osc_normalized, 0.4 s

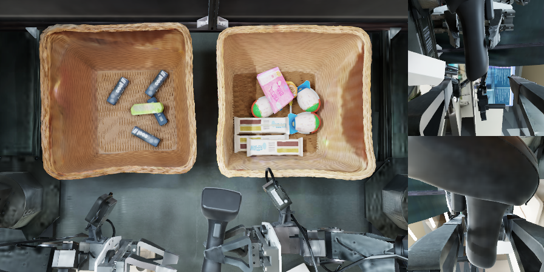R -54 8 240, -1 100 -2, 0 -2 -100, 38. L -80 74 243, 0 -100 0, 0 0 100, 60. Camera 115 20 801, 5 0 -100, 1 -100 0

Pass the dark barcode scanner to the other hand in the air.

[0.000, 0.000, 0.000, 0.000, 0.000, 0.000, 1.00, -0.002, 0.001, 0.000, 0.007, 0.000, 0.008, -0.94]
